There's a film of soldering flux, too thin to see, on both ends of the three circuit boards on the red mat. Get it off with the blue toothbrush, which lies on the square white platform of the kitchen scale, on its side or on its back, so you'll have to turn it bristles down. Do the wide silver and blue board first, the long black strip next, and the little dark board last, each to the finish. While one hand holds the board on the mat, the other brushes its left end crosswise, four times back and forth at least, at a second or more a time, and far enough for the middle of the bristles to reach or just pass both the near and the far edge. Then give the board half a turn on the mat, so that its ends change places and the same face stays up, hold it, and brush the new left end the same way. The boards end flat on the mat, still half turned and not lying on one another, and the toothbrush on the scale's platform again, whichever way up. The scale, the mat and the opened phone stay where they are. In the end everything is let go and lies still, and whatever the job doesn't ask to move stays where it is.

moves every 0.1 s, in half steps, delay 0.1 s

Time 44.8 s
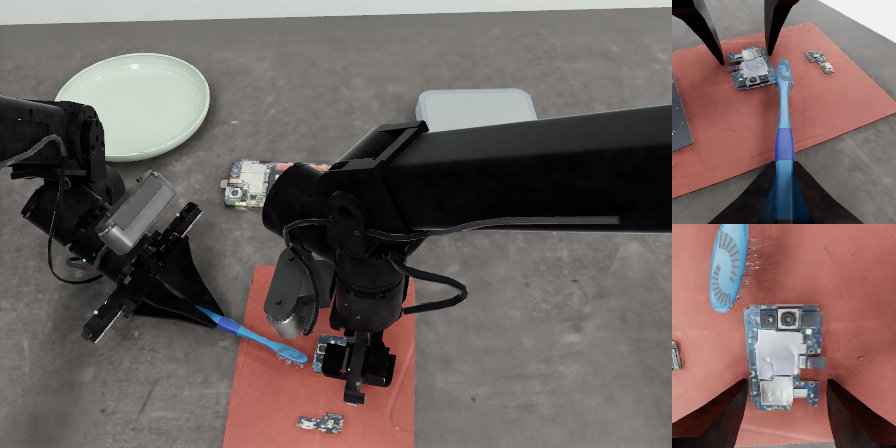C551 R508650333502600500520499598045 L472645340579548460454501411010

R500498500500500500495
R500498500500500500495
R500498500500500500495
R500502500500500502505
R500506500
R500506500
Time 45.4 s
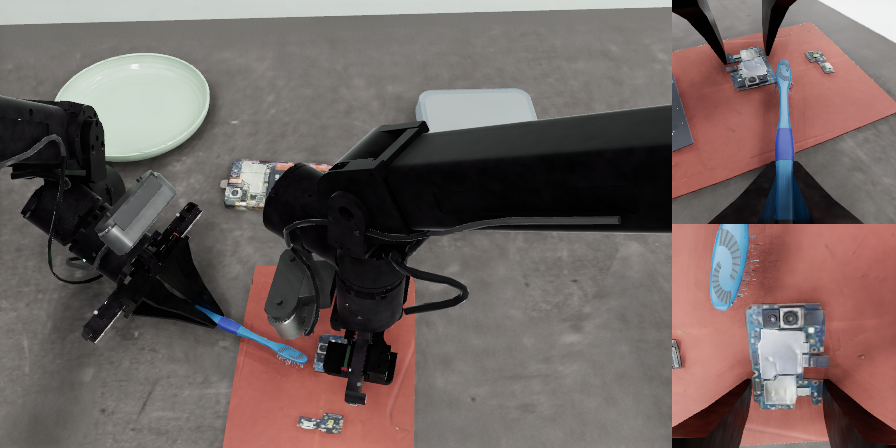C551 R508650332502600500520499598042 L472645340579548461454501411010

R502504500
R502504500
R502504498
R502504498
R502504500
R502504500
